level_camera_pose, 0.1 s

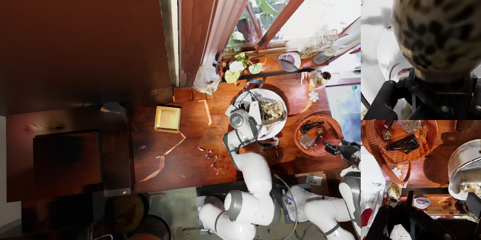R 776 1175 39, -9 88 47, -99 -4 -11, 89. L 401 1417 213, 37 90 22, 18 16 -97, 81. Camera 1401, 0 99 13, 100 0 0
R694794260491588547401496489089 L600854303537590522518516403081

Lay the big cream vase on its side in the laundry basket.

L600857302536591520517515403042
